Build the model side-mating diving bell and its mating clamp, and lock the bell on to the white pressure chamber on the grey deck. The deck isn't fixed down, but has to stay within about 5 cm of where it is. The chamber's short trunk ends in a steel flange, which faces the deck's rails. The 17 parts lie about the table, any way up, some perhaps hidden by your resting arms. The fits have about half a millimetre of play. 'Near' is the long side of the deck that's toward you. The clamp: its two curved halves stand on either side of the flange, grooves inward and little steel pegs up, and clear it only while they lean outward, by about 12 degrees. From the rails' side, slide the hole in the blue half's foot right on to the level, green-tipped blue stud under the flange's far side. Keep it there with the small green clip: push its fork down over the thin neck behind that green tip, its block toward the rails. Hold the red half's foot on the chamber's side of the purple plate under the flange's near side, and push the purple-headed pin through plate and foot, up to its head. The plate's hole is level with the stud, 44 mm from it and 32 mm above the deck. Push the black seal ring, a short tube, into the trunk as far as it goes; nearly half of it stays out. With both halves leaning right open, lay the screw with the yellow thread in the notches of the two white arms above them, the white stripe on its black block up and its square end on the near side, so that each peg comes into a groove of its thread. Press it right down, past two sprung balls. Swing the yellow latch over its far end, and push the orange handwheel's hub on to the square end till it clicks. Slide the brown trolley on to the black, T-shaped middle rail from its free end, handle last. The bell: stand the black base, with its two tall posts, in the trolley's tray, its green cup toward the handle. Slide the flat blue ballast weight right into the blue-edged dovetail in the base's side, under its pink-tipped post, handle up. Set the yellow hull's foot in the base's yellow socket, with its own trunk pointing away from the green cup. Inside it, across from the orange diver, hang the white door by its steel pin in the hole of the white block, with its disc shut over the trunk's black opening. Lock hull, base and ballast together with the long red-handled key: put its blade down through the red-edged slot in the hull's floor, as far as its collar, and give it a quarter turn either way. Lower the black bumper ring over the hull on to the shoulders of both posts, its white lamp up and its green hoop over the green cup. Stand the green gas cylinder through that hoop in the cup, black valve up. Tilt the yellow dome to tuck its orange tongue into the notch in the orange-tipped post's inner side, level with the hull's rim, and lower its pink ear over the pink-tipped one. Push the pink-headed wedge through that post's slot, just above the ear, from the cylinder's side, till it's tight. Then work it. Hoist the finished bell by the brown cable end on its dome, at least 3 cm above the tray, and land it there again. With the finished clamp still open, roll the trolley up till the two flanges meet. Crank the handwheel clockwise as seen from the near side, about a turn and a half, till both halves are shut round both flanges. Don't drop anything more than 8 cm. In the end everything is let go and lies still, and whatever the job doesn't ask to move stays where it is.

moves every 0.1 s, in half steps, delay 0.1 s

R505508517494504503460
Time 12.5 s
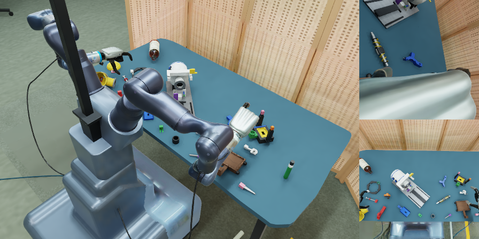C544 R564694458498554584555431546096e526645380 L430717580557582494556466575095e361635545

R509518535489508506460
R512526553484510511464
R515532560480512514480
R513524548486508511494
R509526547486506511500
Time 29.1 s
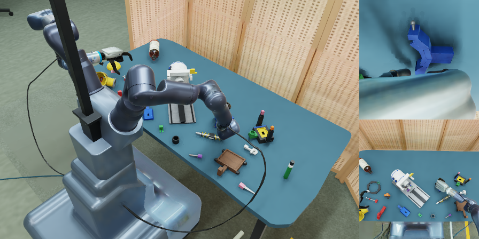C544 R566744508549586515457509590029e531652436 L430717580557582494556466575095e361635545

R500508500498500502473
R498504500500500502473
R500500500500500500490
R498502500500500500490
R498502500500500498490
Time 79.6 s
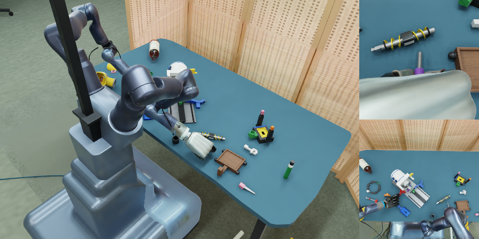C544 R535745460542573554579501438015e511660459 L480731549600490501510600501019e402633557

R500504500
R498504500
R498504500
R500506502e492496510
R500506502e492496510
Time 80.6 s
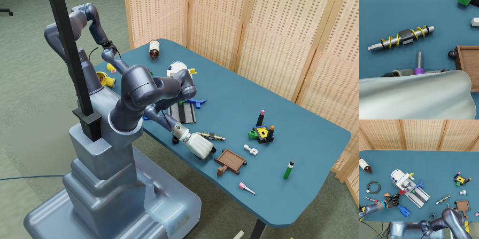C544 R535746460542573554579500438015e509660460 L480731549600490501510600501019e402633557

hold
R500500500500500498520
R500500500500500498520
R498500500500500500511
hold
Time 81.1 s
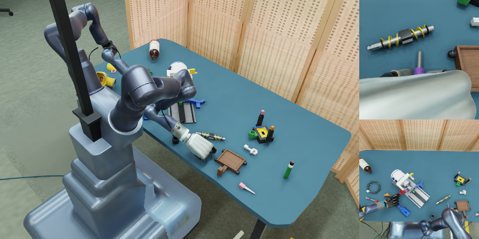C544 R536746460543573554578500438023e509660460 L480731549600490501510600501019e402633557

hold
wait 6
R495478493
R489456486
R494456489505514503500
R495470497509528506500
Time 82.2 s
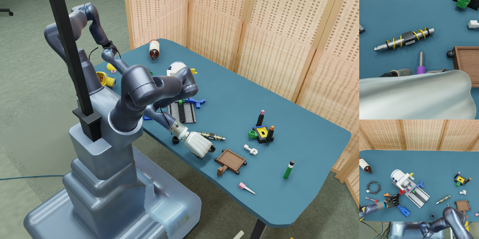C544 R533741459543572554577501437024e511657460 L480731549600490501510600501019e402633557

R494480503514534510500
R494486501514534510500
R494490503514534510500e522470496
R494492503514536512500e523472494
R495490505514536512500
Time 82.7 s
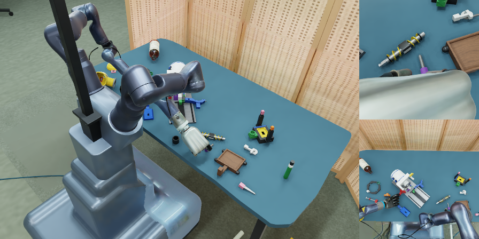C544 R531737460552570549555516418024e517651459 L480731549600490501510600501019e402633557

R496492503514536510500
R496492503514536510500
R494492503514536512500
R494494503514536512500
R496494503514536512500
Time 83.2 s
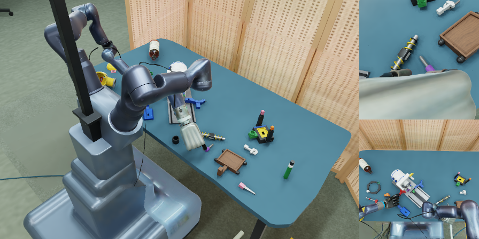C544 R530735462559569541525532409024e523646455 L480731549600490501510600501019e402633557

R496494503514534512500
R496494501514534512500
R496494501514536512500
R496494501514536512500
R496494499517534513500
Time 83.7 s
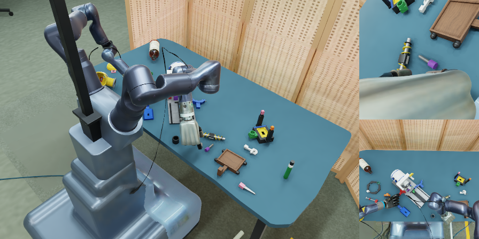C544 R528734464564571530490547412024e530643446 L480731549600490501510600501019e402633557

R496496499517534513500
R496496499515534514500
R494496499517534513500
R495496497517534513500e518510442
R495496495517532513500e515512438
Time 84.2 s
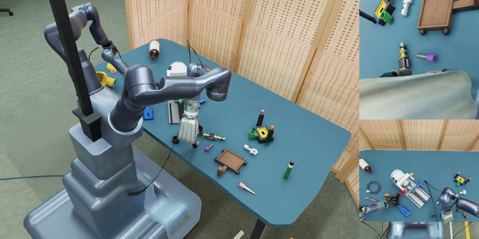C544 R526733464563574523462556426024e535642436 L480731549600490501510600501019e402633557

R497496494517532513500
R497496494517532515500
R497498494517532515500
R497498493517532515500
R497498493519532515500
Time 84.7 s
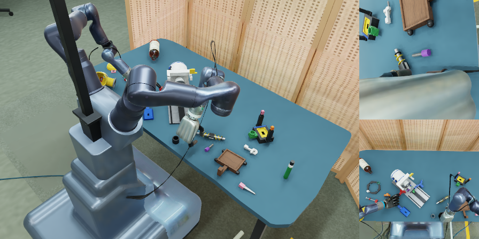C544 R525732464559579517435559452024e537645418 L480731549600490501510600501019e402633557

R497498493519532515500
R498498490517532515500
R500500490519530517500
R502500489519530517500
R504500487519532517500
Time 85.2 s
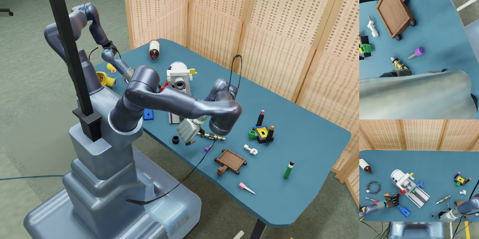C544 R525731463552583517419555480024e535648402 L480731549600490501510600501019e402633557

R504500489519530517500
R504502487520530519500
R504502487520530519500
R506502487520530519500
R508502486522528518500
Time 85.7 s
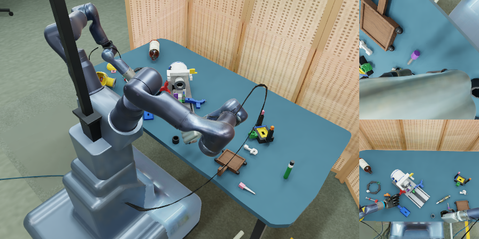C544 R526731461543588521410541514024e526653386 L480731549600490501510600501019e402633557

R510502486522528520500
R509504484520528521500
R508502486522528520500
R508502486522528520500
R508504486520528521500
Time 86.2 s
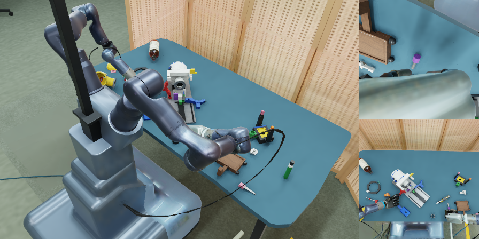C544 R530732458536589529411523540025e517660379 L480731549600490501510600501019e402633557

R508506488520526521500
R508506488522526518500
R509512492517522515500e473534509
R506518497512516512500
R502514502507508507500
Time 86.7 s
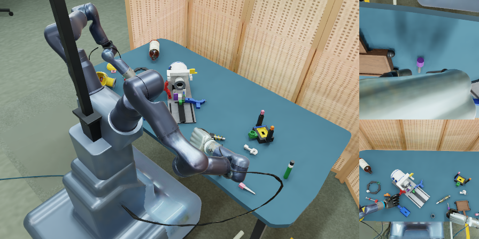C544 R533735456530588537421501562025e509667379 L480731549600490501510600501019e402633557

R501510504
R501510506
R501512506
R499514504
R499514504
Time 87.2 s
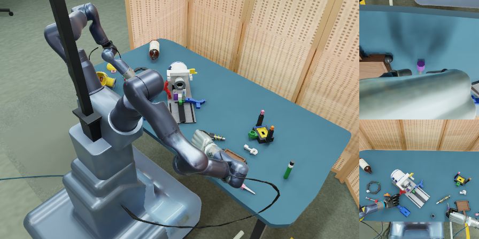C544 R534738457529588538422499563025e510670383 L480731549600490501510600501019e402633557

R498510502
R496504501
R496500501
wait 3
R496504503
R499510504500502500500
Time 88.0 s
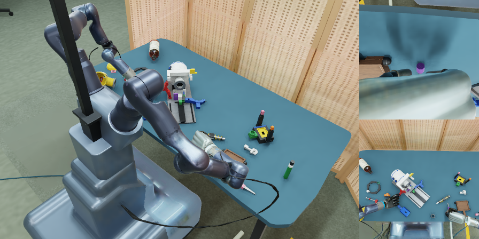C544 R534739457529588538422499563025e510671384 L480731549600490501510600501019e402633557

R499514504
R501516504500504500500
R501512504
R503512506
R505512505
